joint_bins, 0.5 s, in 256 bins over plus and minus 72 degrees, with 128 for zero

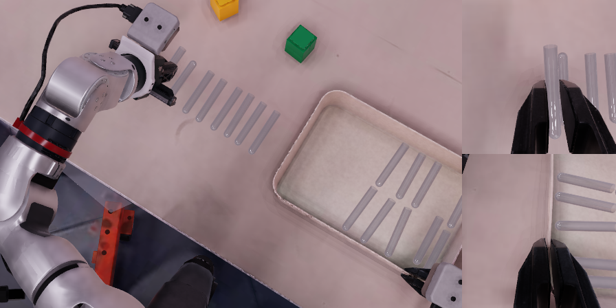R joints -25 -64 24 -2 25 0 70, 246 -128 43, 5 76 -65, 99 4 13, 4. L joints -33 69 -11 13 -68 63 -6, 341 295 40, 57 -12 -81, -7 -99 10, 11. Camera 70 41 922, 22 13 -97, 49 -87 0

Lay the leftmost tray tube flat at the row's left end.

128 128 128 128 128 128 128 0 129 128 127 129 129 127 127 0
